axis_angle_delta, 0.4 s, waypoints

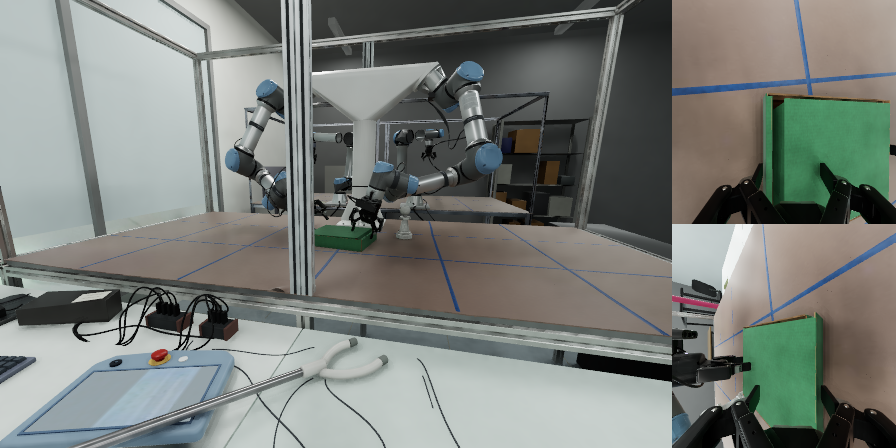R 433 -120 69, 13 70 -71, -12 -70 -71, 88. L 466 72 45, -5 -29 -95, -17 -94 30, 88. Camera 1688 256 341, -95 -23 -20, -24 97 0

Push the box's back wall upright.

right position: 0.1 0.6 0.0; rotation: 0.29 0.95 -0.12 0.5; gripper: 8.8
left rotation: 0.99 0.10 0.08 0.7; gripper: 8.7
